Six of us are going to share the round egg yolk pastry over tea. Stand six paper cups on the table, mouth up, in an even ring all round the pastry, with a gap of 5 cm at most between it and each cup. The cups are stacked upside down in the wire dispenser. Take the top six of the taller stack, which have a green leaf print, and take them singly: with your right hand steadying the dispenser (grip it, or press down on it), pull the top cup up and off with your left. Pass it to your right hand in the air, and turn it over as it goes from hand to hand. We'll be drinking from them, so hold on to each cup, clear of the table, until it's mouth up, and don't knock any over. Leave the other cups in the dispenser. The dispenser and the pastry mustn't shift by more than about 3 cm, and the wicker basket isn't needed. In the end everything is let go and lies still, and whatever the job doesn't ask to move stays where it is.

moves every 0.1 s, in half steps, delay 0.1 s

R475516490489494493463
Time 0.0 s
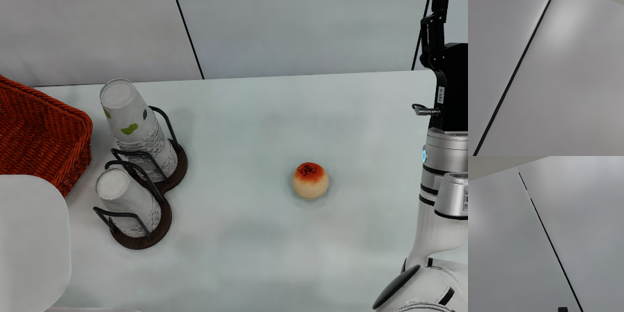C560 R547612357513434574595529509062e522621272 L378612372520439577587475458062e376621280

R452530477479486487463
R444542470471484486475e434548350
R439546462469488486493e458530350
R462536464478492493500e483510397
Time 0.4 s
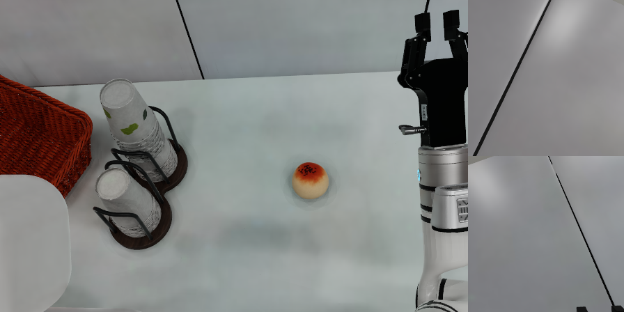C560 R536616354497443582597519517026e516626258 L378612372520439577587475458062e376621280

R474536468480494493500 L514510493495508508500
R460536471479488489500 L527520486491516519500
R460534475481488489500 L521526485491514519500e476502474
R462536474483490489500 L519522489489514517500
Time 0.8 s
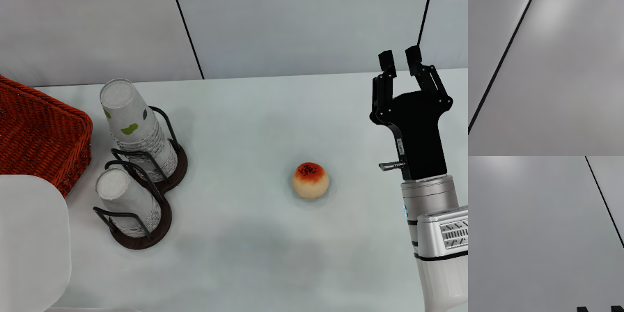C560 R526624348485458589596515523026e514626240 L382615371531444577586481452062e374622275

R450538473481486487500e516488443 L521520487489518519500
R456536475481486489500e524484442 L519524485491514519500e475496480
R466534472481488489500 L519522487491514519500
R458536471481486487500 L525522486489518519500
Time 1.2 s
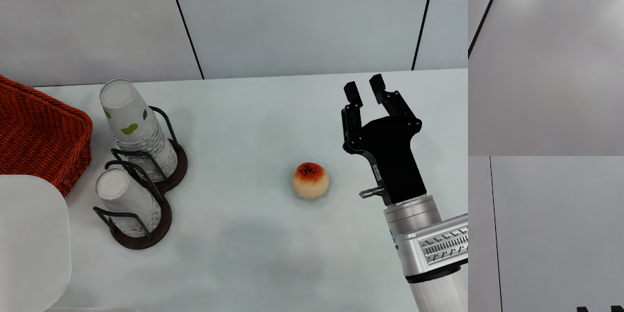C560 R517630344474469591594512531026e516625231 L387618368545453576582487444062e369622272

R450536471483486487500 L519522487489516519500
R454538471483486489500e526482462 L519522487491514519500
R448540469483484489500e534480464 L523522486491516521500
R454540469483484487500 L523522486491516521500
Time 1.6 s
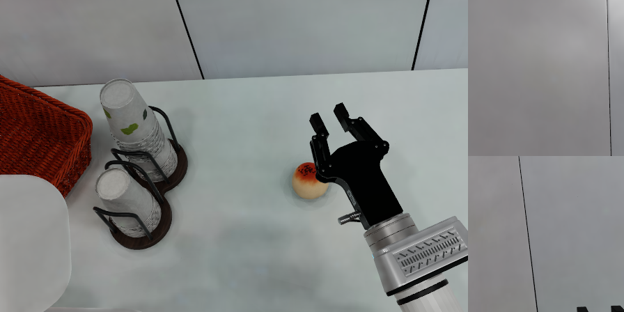C560 R505637338462482591591508540026e518622224 L392622366559465573576493435062e365620269

R452538471485484489500 L521520487491516519500
R446538470485484489500 L521522487489516519500
R446538470485484489500 L523522486491516519500
R469524480491490493500e525488490 L511514491495510512500
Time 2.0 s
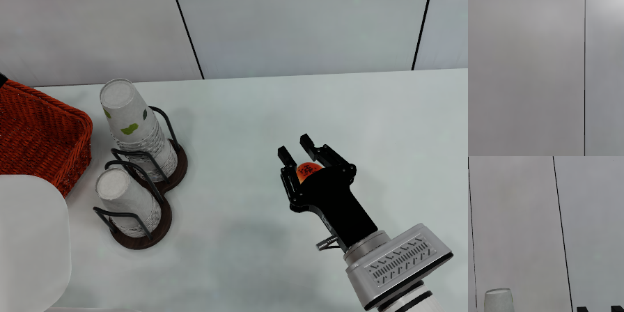C560 R494644332450495586586506550026e522618219 L397626363571477567568498427062e360618268

R469526480493488492500e528488494 L514514493495510512500
R456532477489484493500 L521516491493514516500
R442536472487482491500 L525520486491516519500
R465522482493490492500 L514512493495510512500
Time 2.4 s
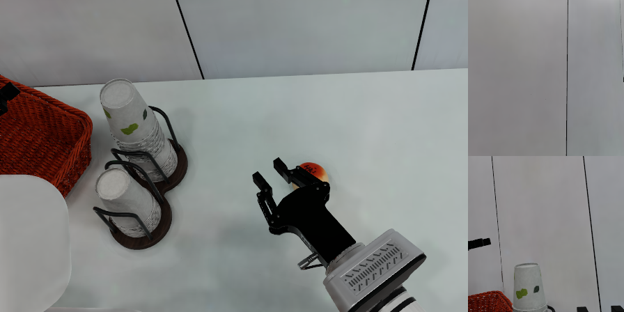C560 R485650327441503581581506558026e526617218 L401629361578488561561500421062e357616268

R467524482495490492500 L514514493495510512500
R454532477493486492500 L521518491491514517500
R440536472491482491500 L525518488491516519500
R465522484494488494500 L514512493497510512500
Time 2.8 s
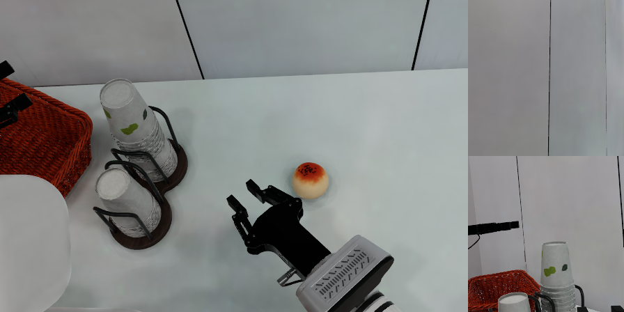C560 R474657322433512574574505567026e527616218 L406633359585501553553502415062e353613269

R465522484495488492500 L514514493495510512500
R453530479495486490500 L521518491491514517500
R438534472495482490500 L525518490493518518500
R465522486498490494500 L516510495497512512500
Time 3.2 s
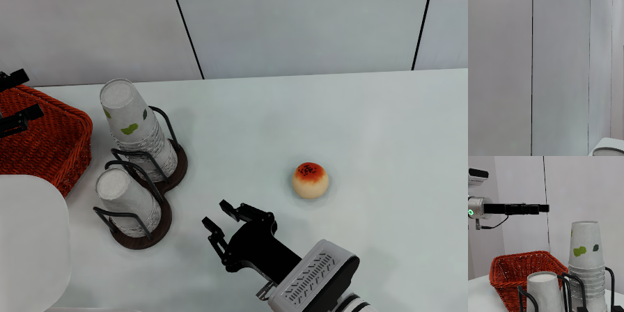C560 R465663317427519566568503574026e529617219 L410637357589512545545502411062e351610271

R467518490498492496500 L516510495495510512500
R463524488498490494500e511504517 L517514491493512515500
R459522487498488494500e511504519 L520512493495512512500
R471520492498492494500 L514510497497510510500
